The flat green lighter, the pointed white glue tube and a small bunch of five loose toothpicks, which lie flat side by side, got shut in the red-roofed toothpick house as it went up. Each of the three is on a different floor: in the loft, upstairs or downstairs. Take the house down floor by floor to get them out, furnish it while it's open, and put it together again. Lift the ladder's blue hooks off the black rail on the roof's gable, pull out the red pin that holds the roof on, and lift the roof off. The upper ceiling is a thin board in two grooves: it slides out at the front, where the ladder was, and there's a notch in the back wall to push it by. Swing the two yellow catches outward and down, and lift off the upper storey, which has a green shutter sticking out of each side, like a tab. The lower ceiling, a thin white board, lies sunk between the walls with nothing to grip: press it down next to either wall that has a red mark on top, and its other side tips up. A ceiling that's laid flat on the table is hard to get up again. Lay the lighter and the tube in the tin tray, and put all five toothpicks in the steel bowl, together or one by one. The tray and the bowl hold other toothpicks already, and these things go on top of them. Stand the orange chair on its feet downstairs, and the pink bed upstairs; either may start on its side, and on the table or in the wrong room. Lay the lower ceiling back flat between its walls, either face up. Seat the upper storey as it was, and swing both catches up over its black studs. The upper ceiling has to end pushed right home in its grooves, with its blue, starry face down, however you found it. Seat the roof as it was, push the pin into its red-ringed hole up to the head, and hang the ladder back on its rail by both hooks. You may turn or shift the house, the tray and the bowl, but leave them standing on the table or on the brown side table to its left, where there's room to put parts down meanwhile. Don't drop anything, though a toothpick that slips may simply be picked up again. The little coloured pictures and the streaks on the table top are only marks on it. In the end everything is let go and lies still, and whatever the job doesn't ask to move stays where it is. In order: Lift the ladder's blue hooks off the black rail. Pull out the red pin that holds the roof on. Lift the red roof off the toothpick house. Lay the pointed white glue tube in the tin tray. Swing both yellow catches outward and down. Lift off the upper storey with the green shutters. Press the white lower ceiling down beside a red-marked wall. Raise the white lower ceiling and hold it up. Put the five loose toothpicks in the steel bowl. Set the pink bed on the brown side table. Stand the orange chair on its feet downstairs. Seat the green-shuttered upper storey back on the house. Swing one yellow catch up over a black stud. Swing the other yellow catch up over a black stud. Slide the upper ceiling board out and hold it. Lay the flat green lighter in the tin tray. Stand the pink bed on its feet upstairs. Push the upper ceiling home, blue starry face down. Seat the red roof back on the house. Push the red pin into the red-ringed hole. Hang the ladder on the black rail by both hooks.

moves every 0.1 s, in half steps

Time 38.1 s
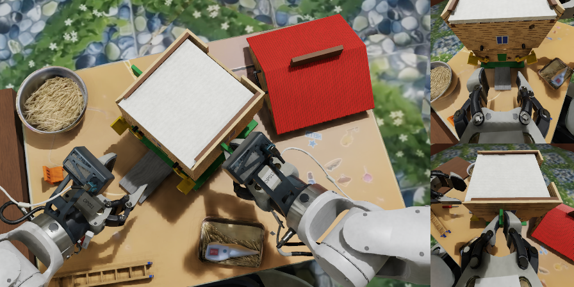C576 R503703298434541563569499573006e620653255 L466713292561542567574500433060e382644201

R496450501
R498478502
hold
hold
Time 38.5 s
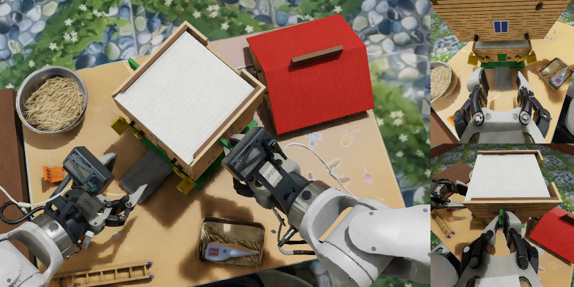C576 R503699298433540563569499573006e621651255 L466713292561542567574500433060e382644201

hold
hold
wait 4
R538502489
R576506476
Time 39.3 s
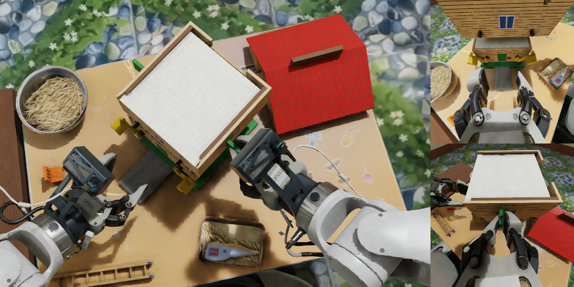C576 R507698297433539563568499573006e625648251 L466713292561542567574500433060e382644201

R599514471
R597516468
R601516469 L508490527489500511483
R603516467 L517480555477500521483
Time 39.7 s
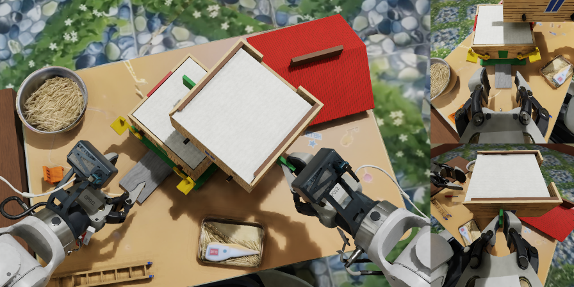C576 R527700291433539563568499573006e635634235 L466715295558551564574499433050e383644204

R610518464 L530456577479502523473
R614522463498500500495 L530456579479502523482
R616536461498498498495 L530458577479502523472
R616546459499498496495 L526462578477502525481
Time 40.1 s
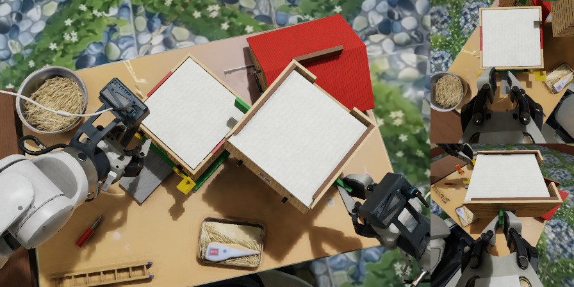C576 R548704283431538561566500575006e639621221 L471709308547572550574499432017e389648220

R605562451497492496495 L527466582477500525485
R598576446495486495495e498488512 L531468589478500525494
R590586447497484496495e501510526 L533474587477500525491
R580590446497482496495 L531478583477500523494
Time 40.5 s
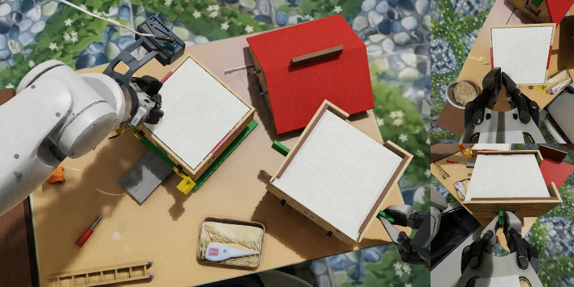C576 R564715275426539554559500581006e638618221 L476705321534587537574500432000e401648241

R556580461496488497495 L519484553488500513500e558488564
R537570477496496497495 L507492523
R516546488 L499500504
R507530495 L502500502
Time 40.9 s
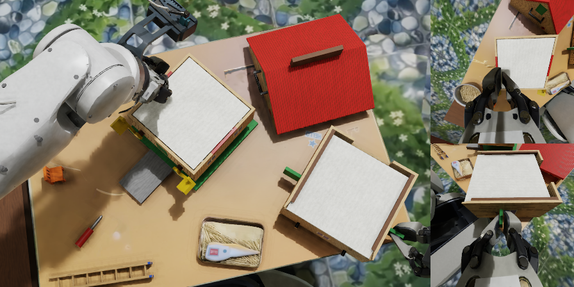C576 R572729269423541549554501584006e638625226 L478703327529590532574501432000e408647249

R500516500 L502500502
R502510500
R502506498500500500520
R502504498500500500520
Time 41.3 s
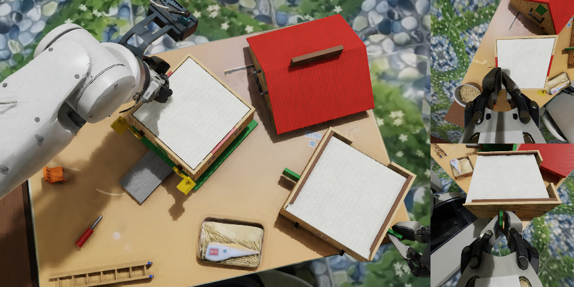C576 R572730269423541549554500584016e638627227 L479704328529590532574500432000e408647249

R502504498500500500515
R502504498
R502504498
hold
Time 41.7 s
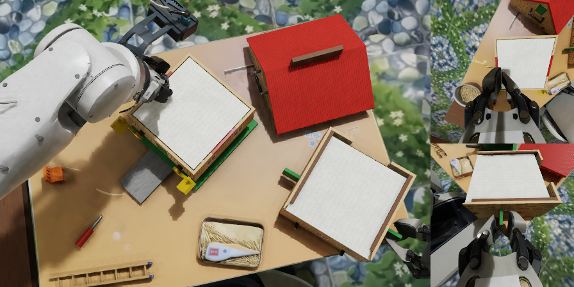C576 R572730269423541549554500584025e638627227 L479704328529590532574500432000e408647249

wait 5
R522476487 L498524498
R542452475500498502500 L499546496
R508420501504480515500 L497558490
R461396533510462528500 L499552490
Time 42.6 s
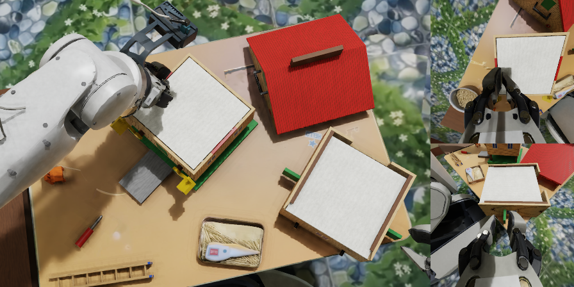C576 R576722265418538544549504587025e638620223 L478709328529590533574501432000e408649248

R439382565518458533500 L499538492
R437382566518458533500 L501528494
R425404563523464523500 L501522496
R419428560528470514500 L501522496
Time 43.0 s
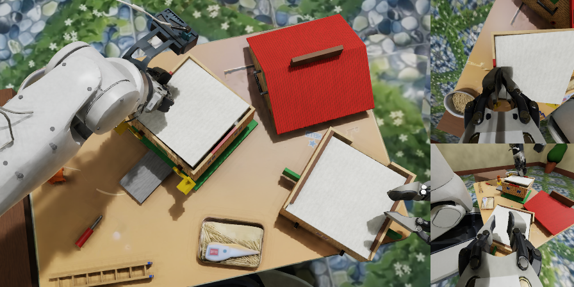C576 R560699278402513518518498598025e638624226 L479715328530590533573501432000e409651247

R415460549545484492500 L499518494
R413482547562500472500 L495514493
R407496534565506466500 L493510495
R403502532565508464500 L493510495
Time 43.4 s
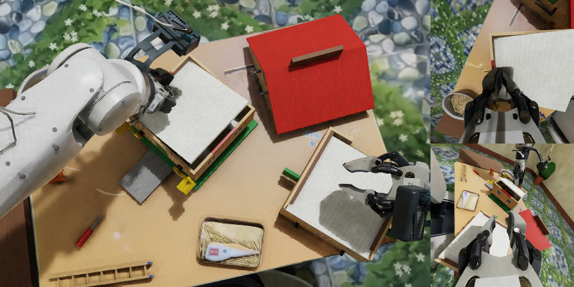C576 R546698287406523524513460591025e638626228 L479715328530589533573501432000e410651247

R404506528563508468500 L493510495
R406506526560506470500 L493510495
R413510521554506471500 L495510495
R417508519550506472500 L495510495
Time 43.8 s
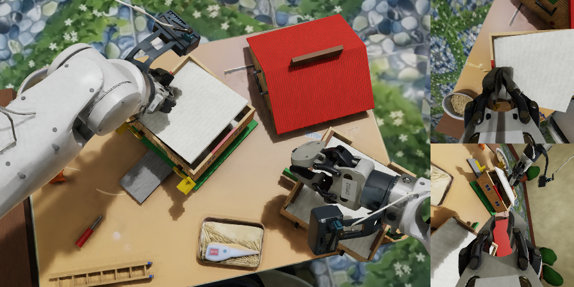C576 R526702295416532544500419559025e635635235 L479715328530590533573501432000e410651247

R421510518548506474500 L493510495
R421510520550506474500 L493510495
R421512518548506474500e450594540 L493510495
R423516518548506472500e439598534 L493510495
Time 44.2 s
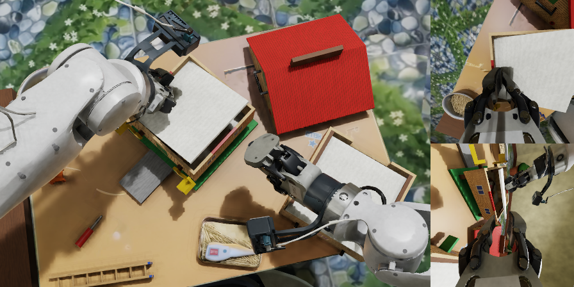C576 R511704300425529560483405525025e627650244 L479715328530590533573501432000e410651247

R456510514526506485500 L493510495
R486504502 L493510495
L493510495
L493510495
L493510495
L493510495
L493510495
L493510495
L493510495
L493510495
R484504516 L493510495
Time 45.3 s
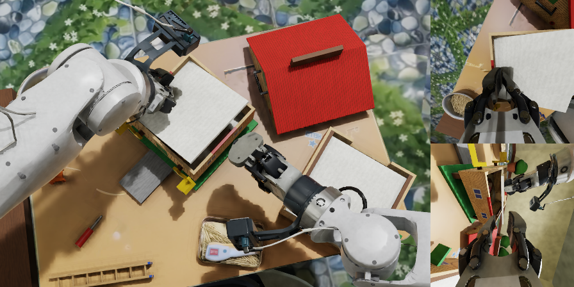C576 R507705301428528563479404520025e623657247 L479715328530590533573501432000e410651247

R466508532500498500500 L493510495
R461508537 L493510495
R465508534 L493510495
R475508523 L493510495
